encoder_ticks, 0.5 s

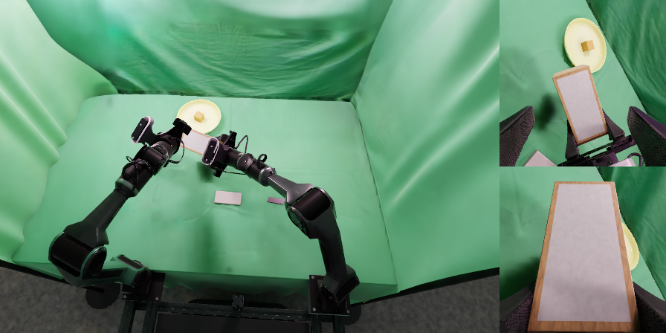R joints 40 121 -86 66 4 -107, 430 104 115, 58 60 -55, 80 -31 51, 72. L joints -21 80 -68 22 40 -91, 382 208 231, 69 -7 -72, 57 -56 61, 100. Camera -129 -48 1019, 48 2 -88, 7 -100 1
2503,3421,1073,2797,2088,830,72,1809,2963,1279,2294,2504,1012,100

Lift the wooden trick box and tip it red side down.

2567,3382,1095,2792,1913,845,31,1791,3083,1168,2308,2540,882,100
